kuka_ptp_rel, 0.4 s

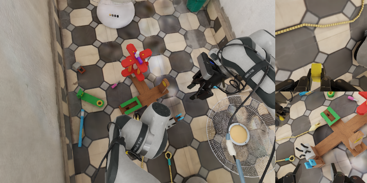R joints -16 3 0 -120 26 100 -97, 466 -229 272, -20 51 -84, 90 -24 -35, 60. L joints -15 -5 -15 -149 6 117 72, 274 84 142, -34 32 -88, -89 20 42, 19. Camera 308 115 1003, 27 -14 -95, -21 -97 8

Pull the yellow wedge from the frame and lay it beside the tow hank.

R: GRIP(60.4)
L: PTP_REL {A1 -2.02, A2 0.07, A3 -4.41, A4 -3.68, A5 15.38, A6 2.98, A7 -10.61}
L: GRIP(0.1)
